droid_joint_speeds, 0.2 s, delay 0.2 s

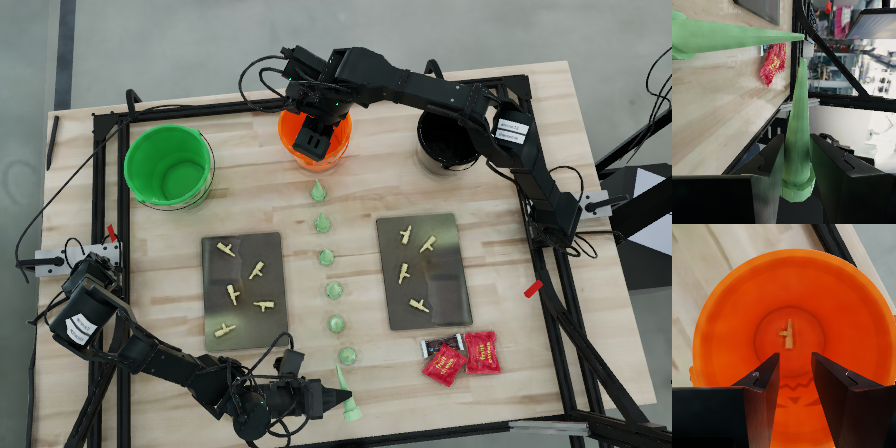R joints -29 130 119 -61 0 -1, 254 -10 132, 16 28 -95, 87 -49 0, 21. L joints -41 122 59 45 -37 -104, -267 -1 102, -5 -96 -26, 2 -26 96, 17. Camera -194 -6 1035, 25 -2 -97, -11 -99 -1

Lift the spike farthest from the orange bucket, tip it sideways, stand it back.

[0.01, -0.05, -0.05, 0.02, 0.03, 0.01, 0.73, 0.00, 0.00, 0.00, 0.00, 0.00, 0.00, 1.00]
